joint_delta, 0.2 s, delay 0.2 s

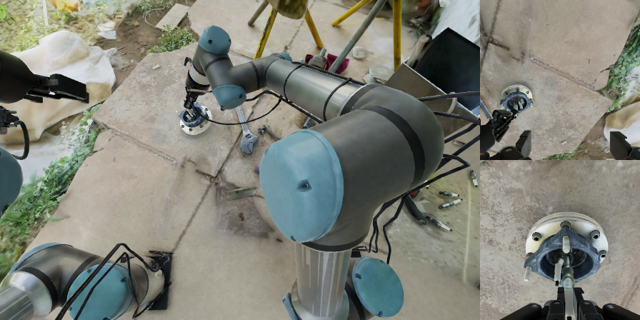R joints 112 -58 88 -134 -71 -50, 582 178 123, 9 40 -91, -97 26 2, 13. L joints 73 -126 113 -102 -83 -15, 371 365 408, 44 0 -90, 1 100 0, 88. Camera 60 21 782, 41 -4 -91, -2 -100 3

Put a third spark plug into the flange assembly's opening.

R491513538454502492487
